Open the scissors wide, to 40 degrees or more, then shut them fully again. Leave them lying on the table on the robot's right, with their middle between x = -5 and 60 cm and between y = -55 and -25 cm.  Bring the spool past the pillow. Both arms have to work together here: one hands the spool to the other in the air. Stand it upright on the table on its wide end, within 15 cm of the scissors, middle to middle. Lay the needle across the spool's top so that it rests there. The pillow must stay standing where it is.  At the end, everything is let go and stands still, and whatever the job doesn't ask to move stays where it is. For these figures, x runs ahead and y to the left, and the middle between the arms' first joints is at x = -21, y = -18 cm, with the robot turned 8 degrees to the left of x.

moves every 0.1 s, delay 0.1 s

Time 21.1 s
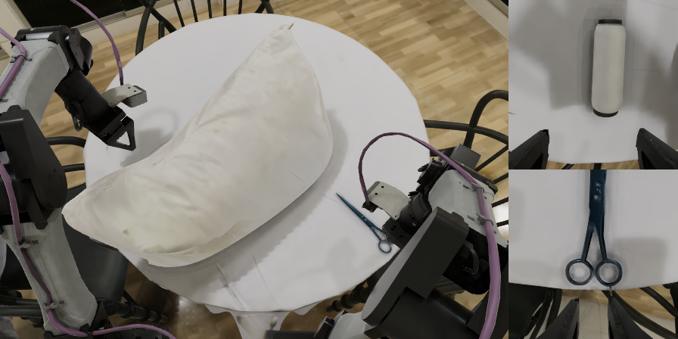C564 R568681304499600500572500569019 L428670351524597491576476440059

L511514493496502496500
L510515491495502496500
L510515491495502497500
L510515492495502497500
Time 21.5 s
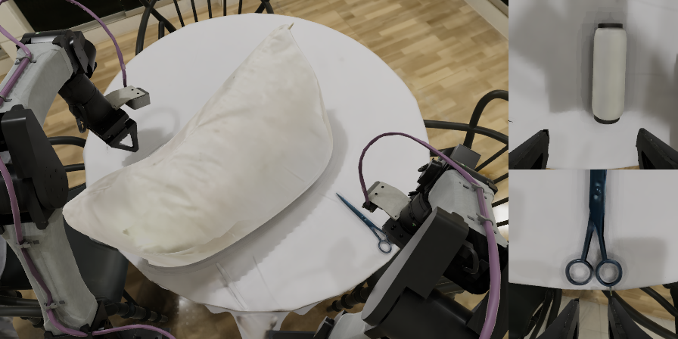C564 R568681304499600500572500569019 L429672351524597491575476439059

L510514492495502497500
L509512492495501497500
L508510491495501497500
L508508491495501497500
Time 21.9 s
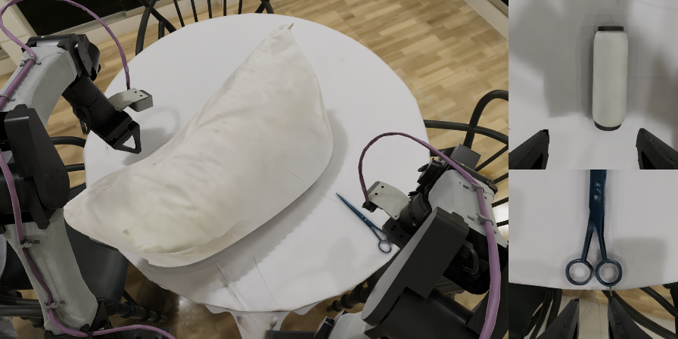C564 R568681304499600500572500569019 L430674351524597492575476438059

L508507491495501497500
L508507491495501497500
L507506490494501497500
L506506491495501497500
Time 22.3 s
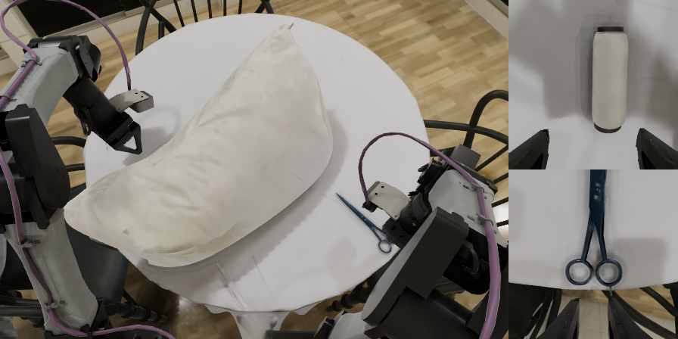C564 R568681304499600500572500569019 L430675351524597491574475438059

L504504492496501497500
L503501494497500498500
L502499496
hold
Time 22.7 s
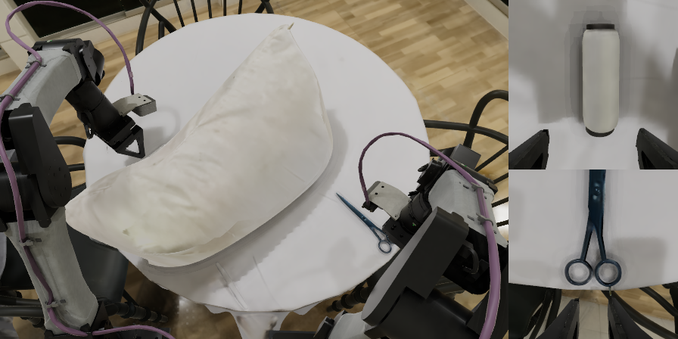C564 R568681304500600501572500569019 L432676349527596488573471438059

hold
hold
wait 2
L504511497
L508521494
